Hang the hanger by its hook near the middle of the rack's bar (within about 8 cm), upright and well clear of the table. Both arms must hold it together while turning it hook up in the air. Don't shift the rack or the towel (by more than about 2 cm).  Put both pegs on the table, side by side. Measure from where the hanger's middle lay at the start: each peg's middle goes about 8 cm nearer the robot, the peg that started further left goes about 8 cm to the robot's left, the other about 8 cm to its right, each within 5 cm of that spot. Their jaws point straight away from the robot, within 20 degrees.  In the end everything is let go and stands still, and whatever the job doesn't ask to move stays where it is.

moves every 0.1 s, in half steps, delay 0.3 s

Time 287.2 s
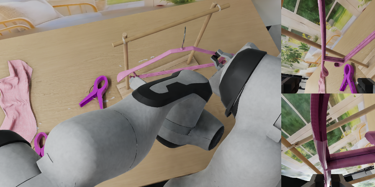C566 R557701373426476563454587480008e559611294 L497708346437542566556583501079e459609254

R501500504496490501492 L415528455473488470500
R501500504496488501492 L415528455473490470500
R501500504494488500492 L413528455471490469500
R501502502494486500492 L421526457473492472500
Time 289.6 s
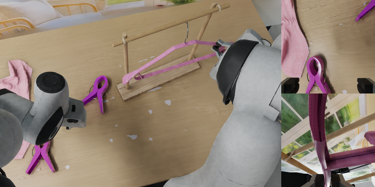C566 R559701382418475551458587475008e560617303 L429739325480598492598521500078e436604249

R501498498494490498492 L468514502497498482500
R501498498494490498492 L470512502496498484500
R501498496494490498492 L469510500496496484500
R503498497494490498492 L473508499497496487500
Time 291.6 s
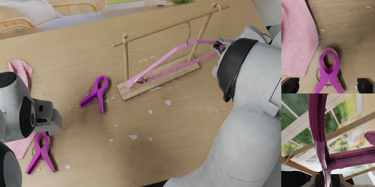C566 R559701383414476545460586469008e561618305 L413747320501598479600501507078e432607258

hold
hold
hold
hold
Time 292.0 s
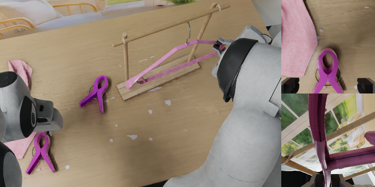C566 R559701383414476545460587469008e561618305 L413747321501598479600500507078e432607258

hold
L501502496
R495500509 L502532494500498500487
R491498516 L500562494500498500487
R491498518 L500572494
R487498525 L497586497498500501505
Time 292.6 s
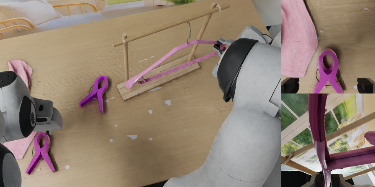C566 R559701383414477545460587469008e561618305 L413747321501598480600500507066e432608259

R483500532499500502492 L496590501
R481500538 L495588505
R481502545 L493586509
R483508545 L494564513
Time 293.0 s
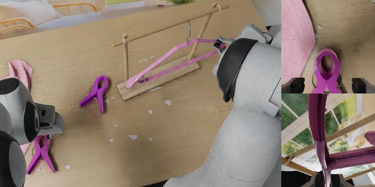C566 R559700384414477545461587469008e561618305 L414754319502598480600500508064e432610264

R483512545 L494544515
R485518539 L494526515
R488522536 L494516515
R492526529 L494512513502502501460
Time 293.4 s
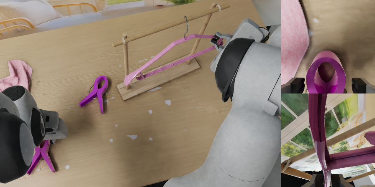C566 R557699387413477544461587469008e560619306 L414764318502598479600500509064e432614272

R493526525 L495512509502502501460
R494526523 L498510506500502500460
R494526521 L499504504500502500460
R495526519 L499504504500502500460
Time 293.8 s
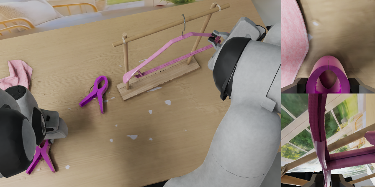C566 R556702390413477543461586468008e560620309 L413765319501598479600500508050e432616274

R495526519 L499504502
R495526517 L499488502
R493524517 L499470502
R493522517504504501492 L500454500
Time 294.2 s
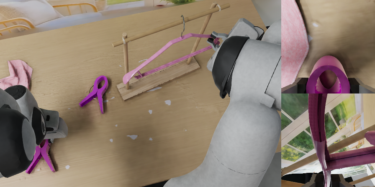C566 R556704391413478544461586467008e560622310 L413765319501598479600500508049e432616274

R496518515506504502492 L501444498
R496514515506504502492 L500442494
R496512513506504502492 L499448489
R496510513506504502492 L498456485
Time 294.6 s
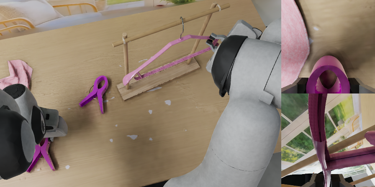C566 R556707391413478543461586466008e561623312 L414762321502598481600500508049e432615272

R497510512506506502492 L499462481
R495510511506506502492 L500466479
R495512511506506502492 L502466480495500503490
R495512509503504503492 L502466480495500503490
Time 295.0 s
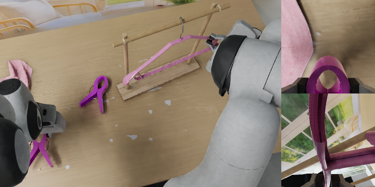C566 R556707392413478543462586466008e561624313 L413757322503598482600499508049e432612268

R498508508 L502472480495500505490
R499504504 L501478482495500505490
R501500504 L501484482495498505490
R501500504 L503488482495498505490
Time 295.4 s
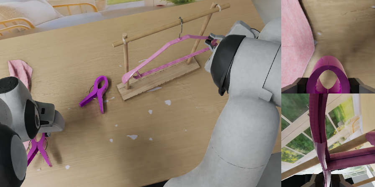C566 R555709393413477544461586467008e561625314 L413754322503598482600498507049e432610265

R501500502 L503488482495498505490
L503488482495498505490
L502488484
L503490490
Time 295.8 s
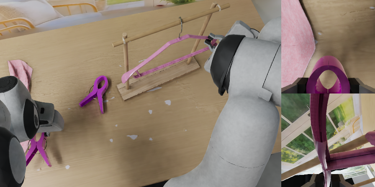C566 R555709393414477545460586468008e561625314 L413753321503598481600499507049e432610264

L502494494
hold
hold
hold
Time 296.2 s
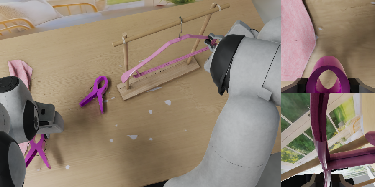C566 R555709393414476545460586468008e561625314 L413752320501598479600500508049e432609262

L499504502
L499504502
L499504502
L499504502
L499504502
L499504502
L499504502
R500500500502500501537 L529502502
R500500500502500501537 L559500504500496500490
R500500500500500500532 L586498503
R500500500500500500510 L578496503
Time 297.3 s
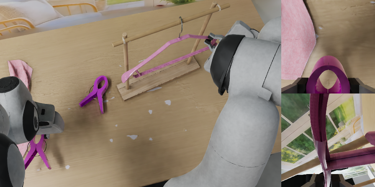C566 R555709393414476545460586468013e561625314 L414751319501598479600500508050e433609261

L583494500501494498490
L585490499503490497490
L594488497503488497490
L578486497503490497490
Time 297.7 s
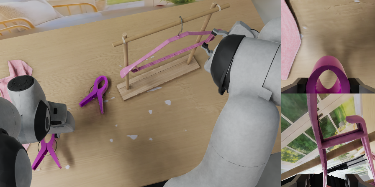C566 R555709393414476545460586469045e561625314 L423752320500598479600502508050e435609262

R507500483 L582486498503490497490
R516498465 L585484499502490494490
R523498446 L596484498502490494490
R520498445 L580486497501492496490
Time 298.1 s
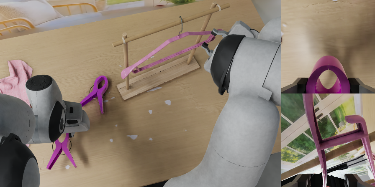C566 R555709393414476545460586469044e561625314 L435752320500598479599503511050e438608261

R526494439 L582486498501490496490
R531488436 L585484499501490496490
R536484431 L595484502501488496490
R528482439 L578484503501490496490
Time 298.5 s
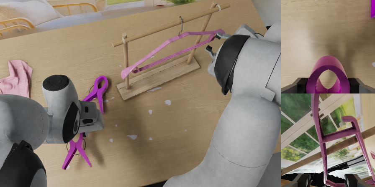C566 R559709389414475545459586469044e563625314 L447751320500598479599502513050e441608260

R539476449 L582484504499490496490
R550472456 L586484505499490496490
R561468459 L596486506499490496490
R551472467 L581488506499492496490
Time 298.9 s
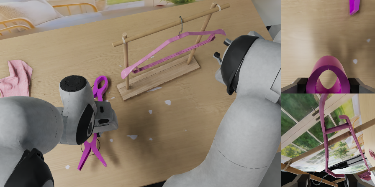C566 R565709383415475545458586469044e566625312 L459750320501598480599503516050e444608260

R558470473497496497500 L584490505499490496490
R561470476497494497500 L587494508497490495490
R571466476495494496500 L597494509497488495490
R558474479495494496500 L581498508497490495490
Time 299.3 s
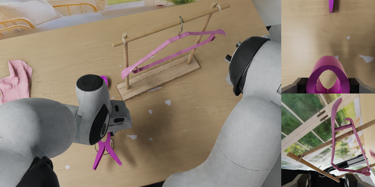C566 R574706379415474547458586471044e569624310 L470748320501598481598502519050e447608259

R562474480494494498500 L585502507497490495490
R566476479494492498500 L590504507497490495490
R577476478494492498500 L600506507497490495490
R559484481494492498500 L579506508497492497490
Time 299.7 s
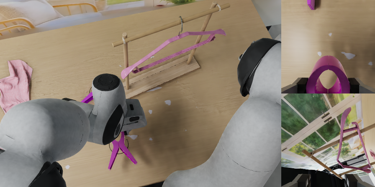C566 R585701376415475547459587472044e573624308 L483747320502598481597502522050e451609259

R537494487492492498500 L568532509497492497490
R513500491492492498500 L556558509495492496490
R499504496494492500500 L543560510497494495490
R495502495494492500500 L534576512497494495490
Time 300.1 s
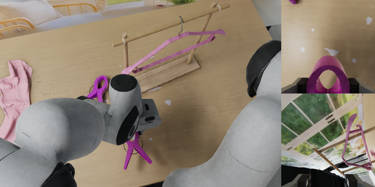C566 R593698374415474547459587473044e576625307 L493748320503598482597502524050e454611262

R495502495494492498500 L526584511500494494490
R497500495494494498500 L520576512502494494490
L518566511502494494490
L518542511502496494490
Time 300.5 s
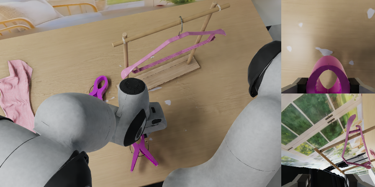C566 R594698374415475546459586471044e576626307 L498757320502598480597503525050e458615269

L519522514502496494490
L519508514502496494490
L517502513502496492490
L516504509502496494523
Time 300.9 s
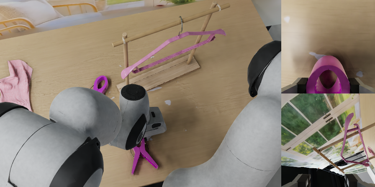C566 R594698373414476545460586468044e576626307 L498765319502598479597503526050e461620274

L514504508502496494523
L510504507502498494522
L507504506501500496505
L501502502
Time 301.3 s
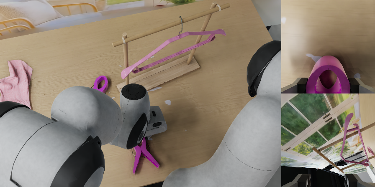C566 R594698373414476544460586468044e576626307 L499765320503598479596503527058e461620275

L499502502
hold
hold
hold
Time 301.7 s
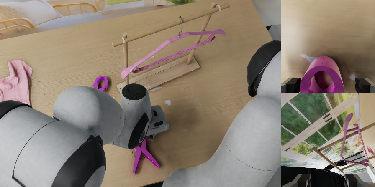C566 R594698373414476544460586468044e576626307 L500765321505598480596501528073e461621275

L498468501
L498438499
L499430498
L479414500502508501500
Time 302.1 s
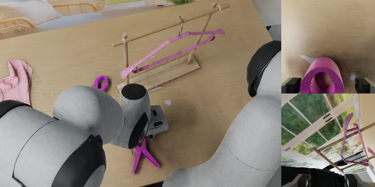C566 R594698373414476544460586468044e576626307 L500765321505598480596500527073e461620275

L460408501502516501500
L451420497501516502500
L427438500503526503500
L411454506507534504500
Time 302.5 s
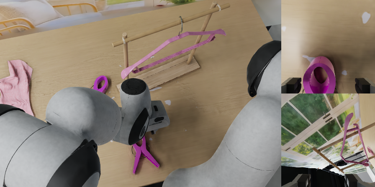C566 R594698373414476544460586468044e576626307 L500757324507598482597498525073e458617271

L411470506507534504500
L404474510509536505500
L401476514509540505500
L412476511509536505500
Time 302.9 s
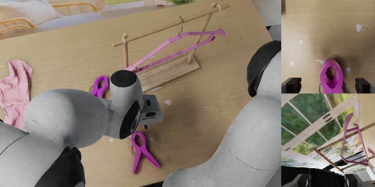C566 R594698373414476544460586468044e576626307 L493751327507599484599495514073e454613267

L410476516512538503500
L409476520514542502500
L420478517513538504500
L422482528513538504500
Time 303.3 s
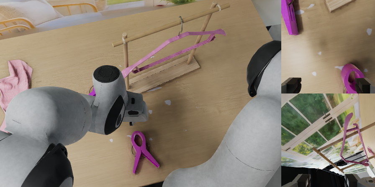C566 R594698373414476545460586468044e576626307 L481749331505599487600495496073e450612266

L427486540514542502500
L442488536512536503500
L450494552512536503500
L458500567512538503500
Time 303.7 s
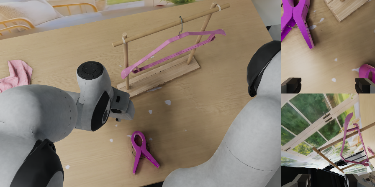C566 R594698373414476545460586468044e576625307 L469747338504600494597494475073e446611265

L465506571510536503500
L468514583510538503500
L471518587510538503500
L476520587508536502500
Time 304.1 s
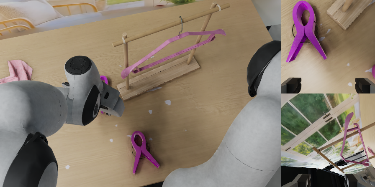C566 R594698373414476545460586468044e576625307 L463746345505600498592495460073e444612267

L484516564506526502500
L488514557505524504500
L493512548505522504500
L491508545505520504500
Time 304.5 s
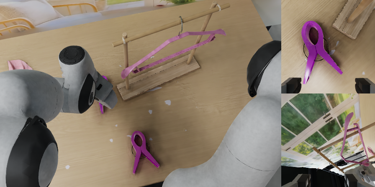C566 R594698373414476545460586468044e576625307 L459747356506600503583497445073e442615273

L492506542505518504500
L490506535503514503500
L492506529503512503500
L493504525503512503500
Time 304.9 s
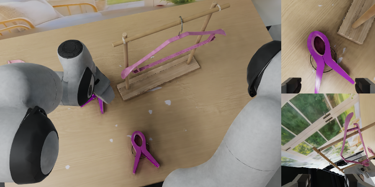C566 R594698373414476545460586468044e576625307 L458749364507600505577498436073e441619278

L494504523503512503500
L494504523503512503500
L495502519501510504500
L496502515501508504500
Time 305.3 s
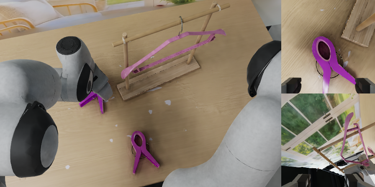C566 R594698373414476545460586468044e576625307 L457749368507600506574499433073e440620280

L497500510501506504500
L497500503
hold
hold
